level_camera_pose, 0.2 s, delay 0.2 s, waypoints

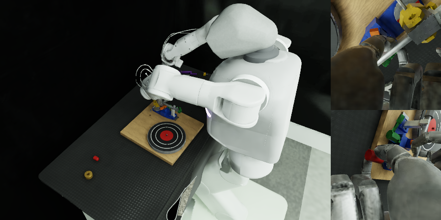R 35 982 1152, 39 73 -56, 59 -67 -46, 13, tips -39 -86 193, -37 -105 192, -21 -77 97, -3 -80 91, 17 -87 79. L 0 987 1026, -19 97 16, 55 -3 83, 10, tips -40 91 190, -39 107 191, -20 80 101, 0 82 92, 19 85 84. Camera 1086, 1 71 70, 100 -1 0
R509745538539573444559433454013t500500500i500500500m500500500r500500500l500500500 L500747506481597516555497583010t500500500i500500500m500500500r500500500l500500500

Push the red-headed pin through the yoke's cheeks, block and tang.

R505746533540572443559432456000 L500747507481597516554496584000
